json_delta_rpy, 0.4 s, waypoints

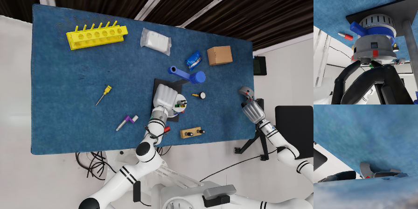R 401 -465 75, 19 -51 -84, 68 68 -26, 32, tips -11 96 120, -29 122 146, -26 72 85, -38 80 64, -56 81 57. L 404 87 147, -30 -64 -71, 90 -43 0, 20, tips 22 97 109, 48 121 135, 41 79 83, 54 82 67, 68 86 54. Camera 345 507 967, 6 -42 -91, -1 -91 42

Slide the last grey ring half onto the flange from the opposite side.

{"right": {"position": {"x": -0.1, "y": -0.4, "z": 0.4}, "rotation": {"roll": 0.1, "pitch": -0.1, "yaw": 0.1}, "grip": 0.39, "thumb": {"thumb_x": 0.3, "thumb_y": 0.6, "thumb_z": -0.9}, "index": {"index_x": 0.0, "index_y": -0.2, "index_z": -0.1}}, "left": {"position": {"x": 2.0, "y": 0.9, "z": 2.5}, "rotation": {"roll": -1.0, "pitch": -0.8, "yaw": 0.0}, "grip": 0.00, "thumb": {"thumb_x": 0.0, "thumb_y": 0.0, "thumb_z": 0.1}, "index": {"index_x": -0.1, "index_y": -0.7, "index_z": -0.2}}}
